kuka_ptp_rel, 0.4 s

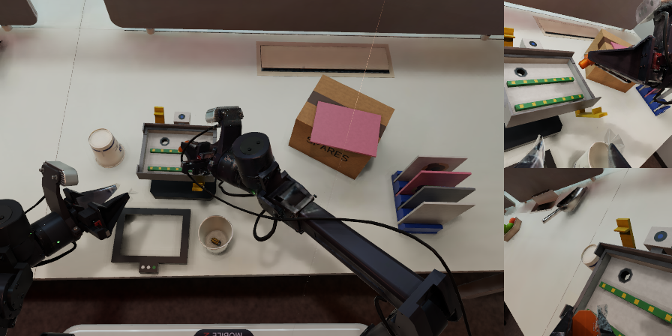R joints 42 97 77 -2 -11 37, 375 62 238, 56 74 -37, 44 -64 -63, 17. L joints -3 45 46 -23 39 -15, 278 173 259, 67 -68 -31, -49 -71 51, 42. Camera 8 -11 957, 41 -6 -91, -2 -100 6

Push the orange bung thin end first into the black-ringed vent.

R: PTP_REL {A1 1.69, A2 9.20, A3 14.62, A4 -12.10, A5 4.68, A6 -15.05}
R: GRIP(2.1)
L: PTP_REL {A1 6.09, A2 -1.15, A3 1.16, A4 -5.36, A5 0.47, A6 17.27}
L: GRIP(45.7)
